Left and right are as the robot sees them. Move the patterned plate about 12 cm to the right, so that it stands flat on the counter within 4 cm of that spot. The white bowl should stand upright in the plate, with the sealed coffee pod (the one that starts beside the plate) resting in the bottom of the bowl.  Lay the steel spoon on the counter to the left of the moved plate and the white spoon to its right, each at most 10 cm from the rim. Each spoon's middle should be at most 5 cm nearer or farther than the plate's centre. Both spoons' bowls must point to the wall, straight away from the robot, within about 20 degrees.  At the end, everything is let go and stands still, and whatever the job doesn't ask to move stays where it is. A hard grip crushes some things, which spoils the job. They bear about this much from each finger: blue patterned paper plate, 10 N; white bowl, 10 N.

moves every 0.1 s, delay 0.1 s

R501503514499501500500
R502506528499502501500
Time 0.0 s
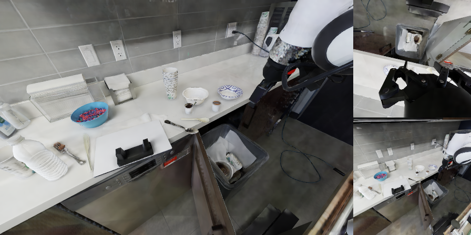C540 R571576361498597525426516434088e635469256

R503511553497504502500
R504515575496505502500
R504520590495505502500
R502525597494505503500
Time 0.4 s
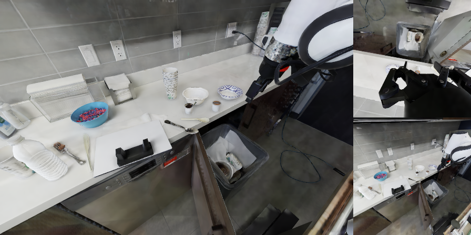C540 R573578375497597523422513438088e630469267

R500529599494504503500
R498531599494504503500
R498533598494504503500
R498534597494504503500
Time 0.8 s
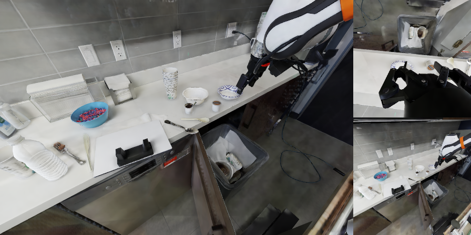C540 R574586401495598519418507443088e620474289

R499535593494504503500
R499535590493504502500
R498529574494503502500
R497523561495502502500
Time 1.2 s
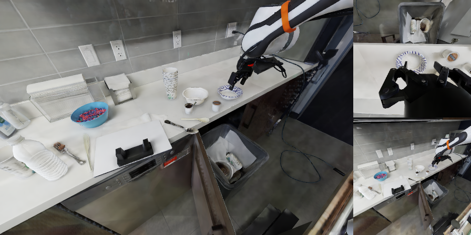C540 R575595424494599515415503448088e613484308

R496514539496500502500
R495505522497499501500
R495500511497498501500
R496497505497498501500
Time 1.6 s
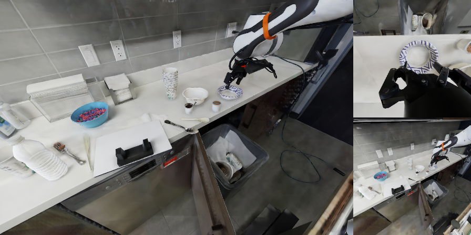C540 R575600434494599514414502449088e610491318

R497497502497498501500
R498498501497499501500
hold
hold
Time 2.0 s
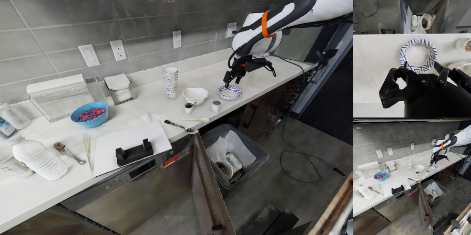C540 R574598434494599512415501448088e610492319

R500502501
hold
hold
hold
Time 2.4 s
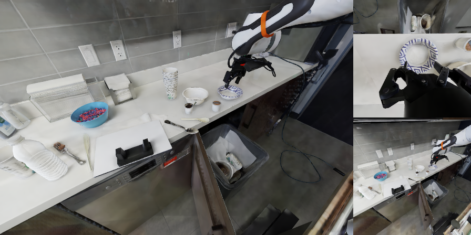C540 R574599434493599511415500448088e610493319

hold
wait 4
R503510503501500500460
R506522507501500500460
R506531507501500500460
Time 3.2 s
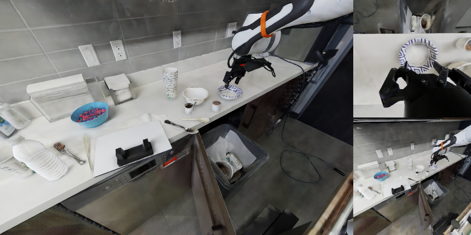C540 R574600434493599511415500448076e610494320

R505538509501500501460
R512532515502499501464
R520524521502499501473
R530513528502499500482
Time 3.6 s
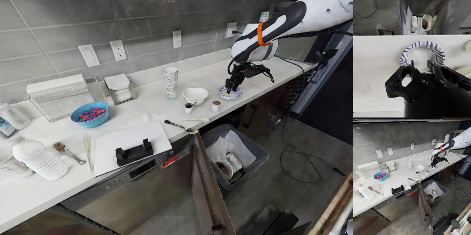C540 R578610436493599510415499448040e611497324

R537505534503500501491
R540502535
R541502535
R540503533
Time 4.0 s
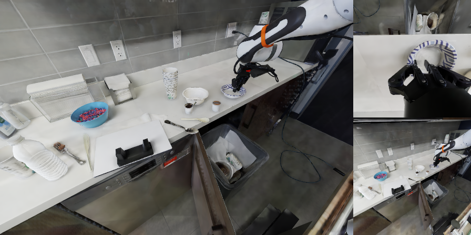C540 R591610445493599512414500448031e614501328

R538503533
R533504530
R529504528
R517505521
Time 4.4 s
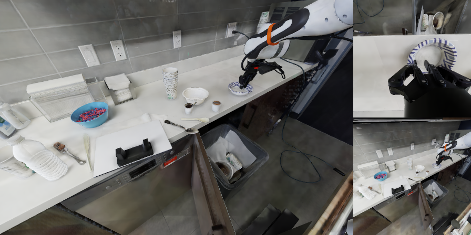C540 R603610452493599512414500449031e619505332

R506504514
R499504508
R495503505
R496503503
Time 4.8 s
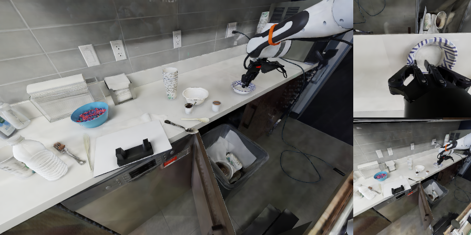C540 R606611455492599512414499448031e620508334

R497502503
R499502502
R499502502
hold
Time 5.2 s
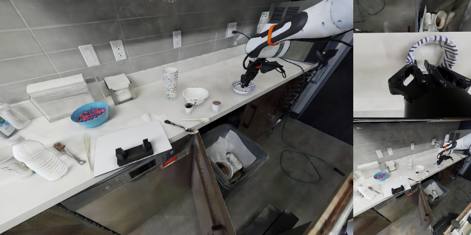C540 R605611456492599512415499448031e620509335

hold
hold
hold
R502499499
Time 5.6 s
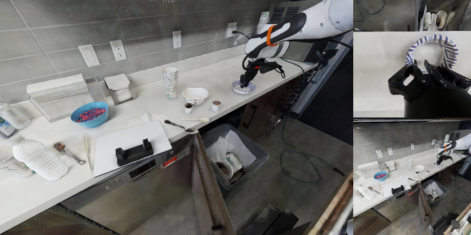C540 R604611456492599512415500448031e620510335

R502499499
R502500499
hold
hold
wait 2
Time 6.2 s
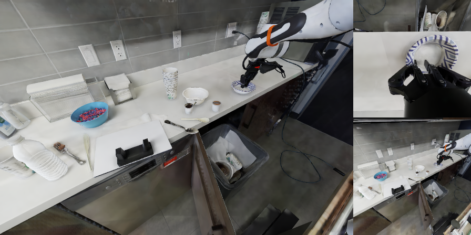C540 R605611456492599512415500448031e620509335

R496487496
R492474494
R490465493498501502500
R489459491497502503500
R479467486495505508500
R469477482494508512500
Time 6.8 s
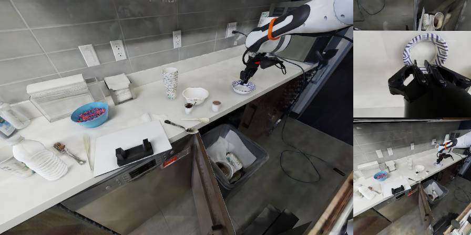C540 R601602455490599510415496447031e619507333

R450486474490512517500
R435490467487514522500
R427490462485515525500
R425488460485516526500
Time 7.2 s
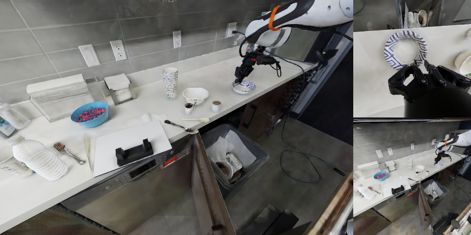C540 R583599447471596501413474457031e619505332

R427486458484517526500
R428485456483517526500
R430485455483517525500
R432486456483517524500
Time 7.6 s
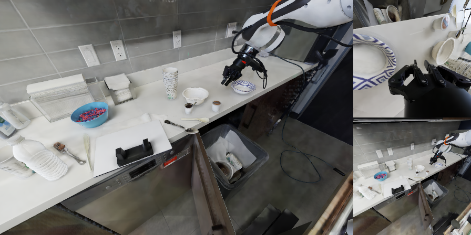C540 R559596437445583493421445475031e619504331

R447495465487514517500
R461504474492511510500
R480506484495508504500
R493503490497506501500
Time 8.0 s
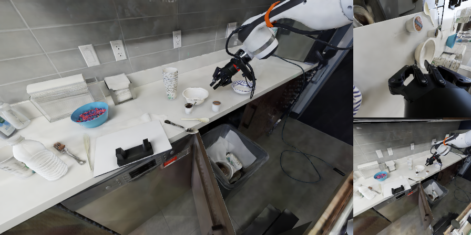C540 R543596429431572490429430488031e619502330

R501500495498505499500
R504498498499505499500
R504498498499505499500
R503498498499505499500
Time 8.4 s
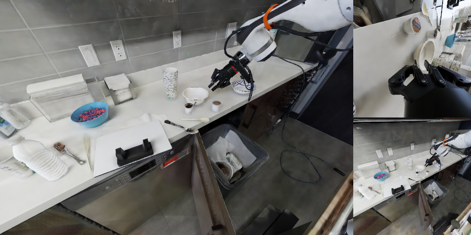C540 R543597429431571490429430489031e619502330

R503498496499504499500
R502498496
R502498496
R501499498
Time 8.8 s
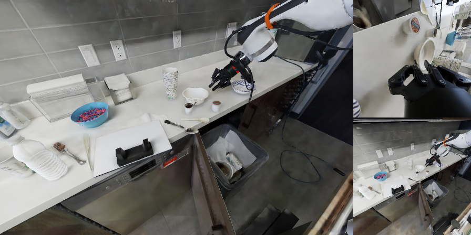C540 R543596428431572492429430492031e619501329

hold
hold
R500502501
R500501502
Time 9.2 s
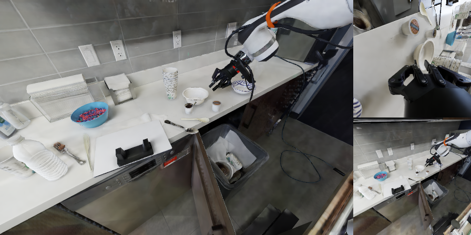C540 R543596427431572492428430492031e619500328

R500501502
R500501502
R500501502
R500501502
R500501502
R493508501
R487514500
R480521500
R475526499
R474527500
R474526501
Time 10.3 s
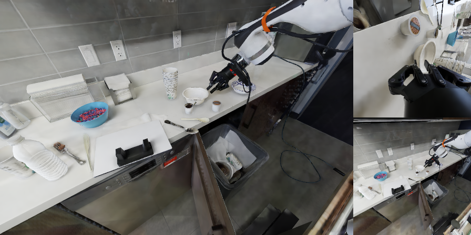C540 R538601426431572492428431492031e618502329

R481518503
R488510505
R493505507
R496501507
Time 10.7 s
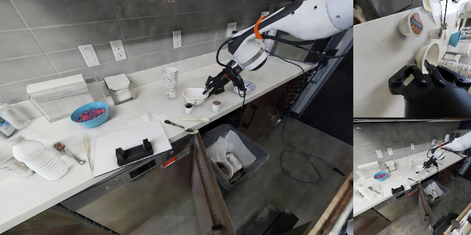C540 R535606425432572491428431492031e616504331

R496501507500500501477
R496502506500500501477
R496503504500500500478
R497503502500500500487
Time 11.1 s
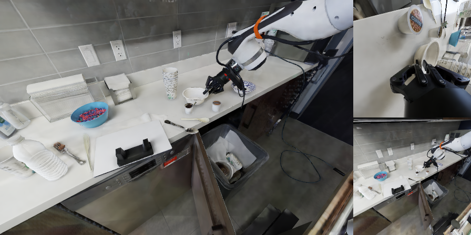C540 R534605427431572492428431492011e616505331

R497502500
hold
hold
hold
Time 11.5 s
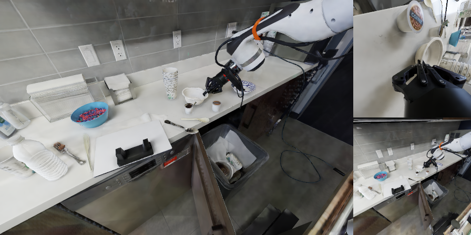C540 R533606427431572492428431492007e615506332

R502499500
R502499500
hold
hold
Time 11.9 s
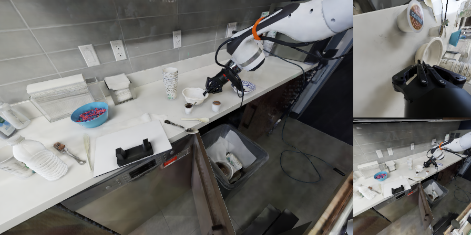C540 R533606427431572492428431492007e615506332

R501485499
R501471499
R501461498
R502455495
R503466493
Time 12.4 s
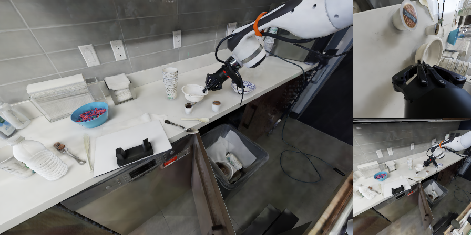C540 R533598429431572494429430492007e615504330

R504480492
R505493492
R505501491498498499500
R505502491498498499500
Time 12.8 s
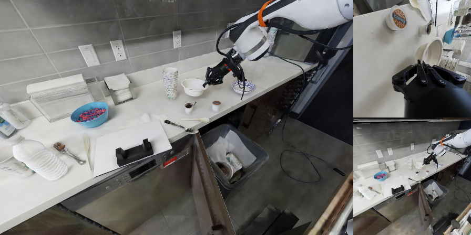C540 R532593429430571494429430492007e615501329

R504502492
R504501494
R503499496
R502498498
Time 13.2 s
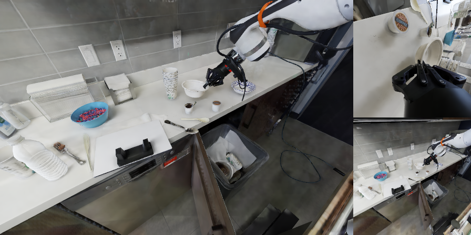C540 R533594427431572492429430492007e616501329

R502497499
R502497499
R501498499
hold
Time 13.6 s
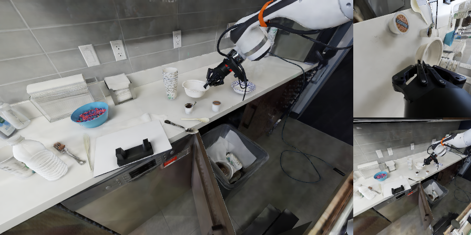C540 R534593427431572492428431492007e616501328

hold
hold
hold
hold
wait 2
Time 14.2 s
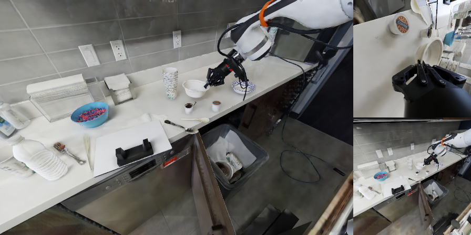C540 R534593426431572492428431492007e616500328

hold
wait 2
R505492503500503499500
R509483504500506498500
R527483507500510497500
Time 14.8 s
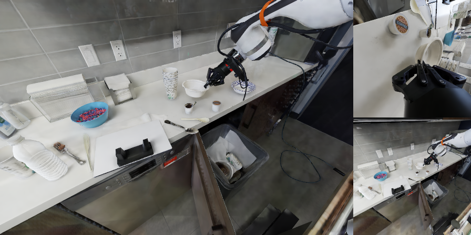C540 R534592427431572492428430494007e617499327

R544486509500513496500
R564493512500516494500
R577498514500518494500
R582500514500520494500
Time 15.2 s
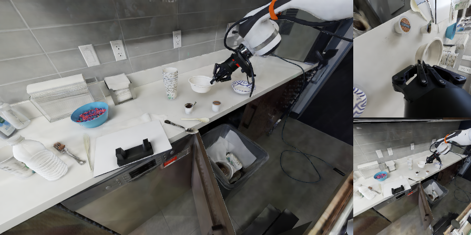C540 R549589431434575500425434504007e620495324

R583499514500520494500
R580498514500521495500
R578497514500521495500
R577497514500521496500
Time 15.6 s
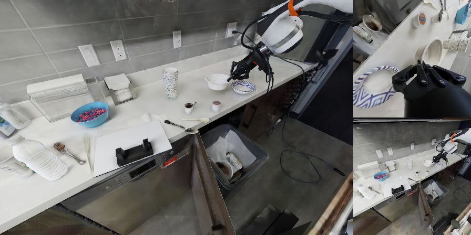C540 R575589436440579512423439519007e626491320

R577497515500521496500
R577497515500520496500
R576497516500520496500
R565499514500518496500
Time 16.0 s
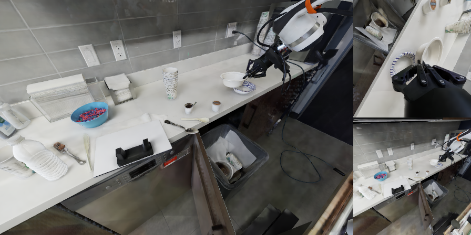C540 R599589441447582522426443535007e630488318

R553502513500515496500
R531511509501511497500
R515519506501508497500
R504526504501505498500
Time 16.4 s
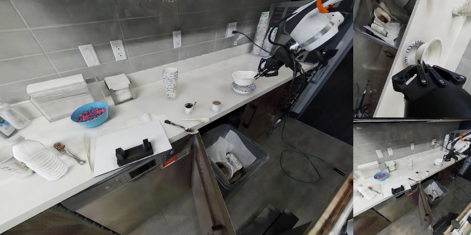C540 R612591443452584527429445545007e632488318

R500530505501504498500
R498530507501503499500
R497530509
R497521510503501500500
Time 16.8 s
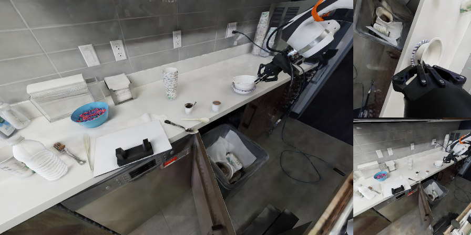C540 R613599442455585527429447547007e632489319

R497513510503501501500
R498505510504500501500
R498501511504500501500
R498500511504500500500
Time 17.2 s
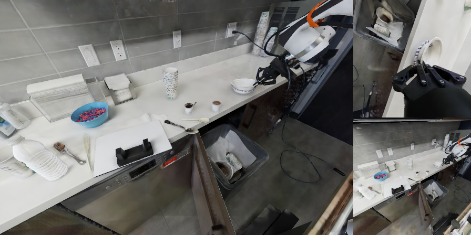C540 R613602442455585527430448548007e632491321

R498500511504500500500
R498501509504499500500
R498502507
R499502506
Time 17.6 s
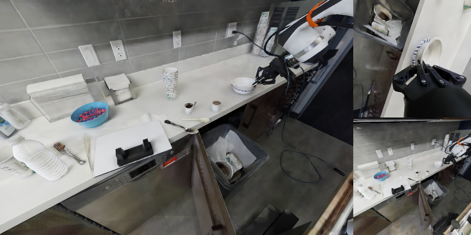C540 R612602443455584529430446546007e631491321

R500502504
R501501503
hold
hold
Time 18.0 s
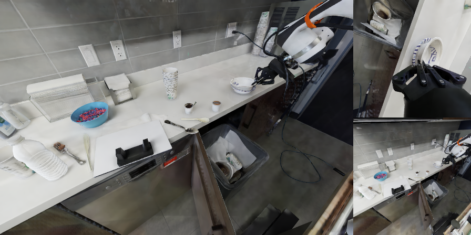C540 R612602445454584530430446546007e631492322

hold
hold
hold
hold
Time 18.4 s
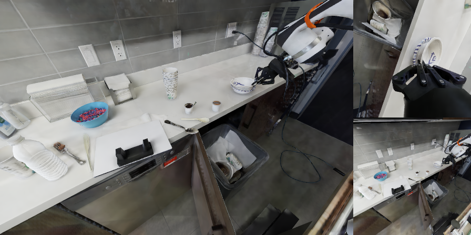C540 R612602445455584530429446546007e631492322

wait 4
R500499499499500500508
R500499499499500500508
R500499499499500501507
R499499499
R499499499
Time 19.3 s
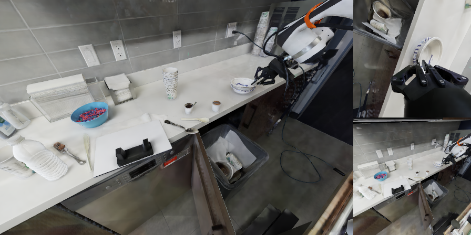C540 R612602445455584530429446546015e631492322

R499499499
hold
hold
hold
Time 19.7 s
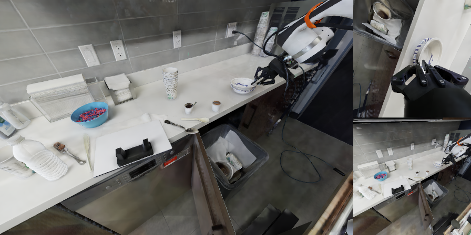C540 R612602444454584529429446546015e631492322

hold
R506490496
R512479492
R507474485500500498500
R499472478499499496500
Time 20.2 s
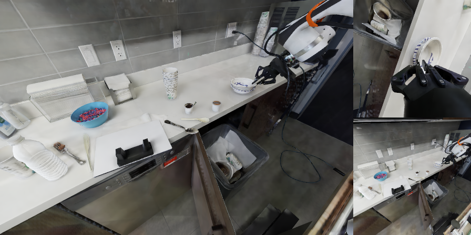C540 R614599445454584530430445546015e631491321

R476481467498496491500
R456493457496494486500
R438502449495492483500
R430506447496492480500
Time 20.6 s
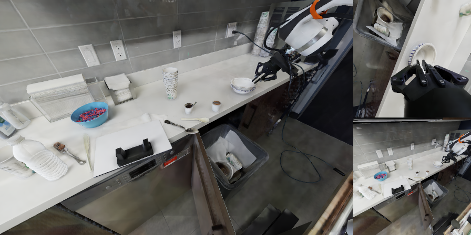C540 R604595437458588524424452543015e627486315

R430507447497492479500
R433506448498492479500
R436504449499491479540
R438503451499491480540
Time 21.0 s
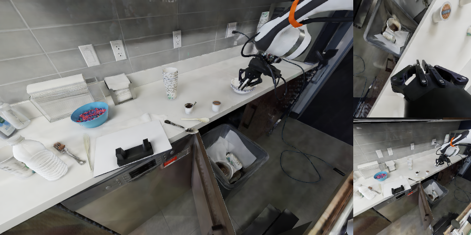C540 R579598423474595515412470537017e618483310

R438503453500491480540
R437503454499491481540
R441503456499491482539
R445502460498492483531
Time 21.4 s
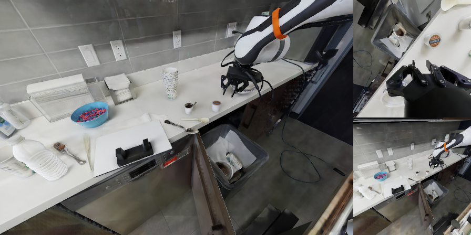C540 R558600409490599511405488529051e610482305

R459500473499493487522
R471499484500495490514
R487501496501497493505
R497502503501498495500
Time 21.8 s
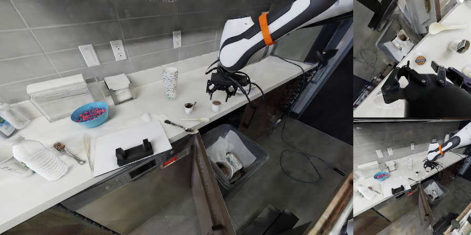C540 R546600399499600509403497524073e605483303

R501502505502498496500
R501502505502498497500
R499501504502498497500
R497501503502498497500
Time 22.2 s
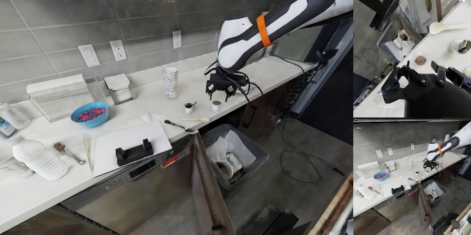C540 R547600400501600509403499524073e604483303

R497501502
R497501500
hold
hold
